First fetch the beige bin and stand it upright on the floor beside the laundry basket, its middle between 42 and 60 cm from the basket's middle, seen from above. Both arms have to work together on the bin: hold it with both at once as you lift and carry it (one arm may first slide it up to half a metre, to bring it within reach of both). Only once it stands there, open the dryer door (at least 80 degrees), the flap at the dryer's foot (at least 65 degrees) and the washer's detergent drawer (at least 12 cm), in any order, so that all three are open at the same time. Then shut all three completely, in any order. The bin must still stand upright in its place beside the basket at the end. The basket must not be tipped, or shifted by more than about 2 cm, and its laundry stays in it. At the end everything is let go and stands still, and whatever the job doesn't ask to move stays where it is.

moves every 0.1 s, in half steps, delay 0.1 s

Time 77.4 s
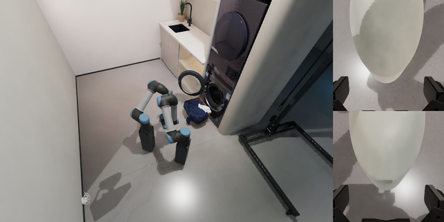C548 R497952601509592539598499479085 L511952663490591460402499521085

R499494504 L499494504
R498494502 L499496504
R500494504 L499496504
R500494504 L499496504
R500496502 L498496502
R498496502
hold
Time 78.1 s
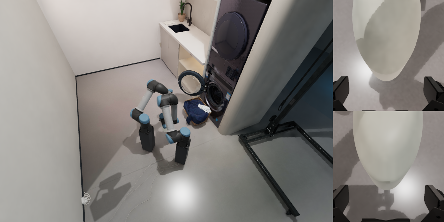C548 R497949601509592539598499479085 L511949664491591460402500521085

hold
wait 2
R527458503503492488500 L477458509
R551418506507484473500 L454418518
R570388510508480463500 L437388526
R570388510507480461500 L437390526
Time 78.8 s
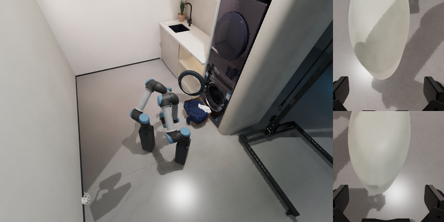C548 R503940601516589542598490485085 L506940666491591460402500521085

R572388509508480463500 L437390526
R569388508508480463500 L436390524
R569388508508482463500 L437388526
R570388510505482461500 L439388526
R572388509505480461500 L439388528
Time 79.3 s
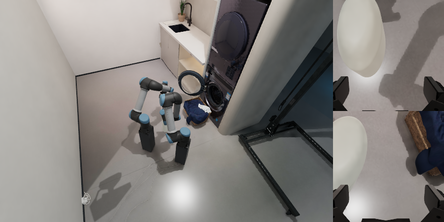C548 R518914604534579552592461498085 L491914672491591460402500521085

R572390509505480461500 L439388528
R545430505505488477500 L462428519
R518472502503496490500 L485468510
hold
hold
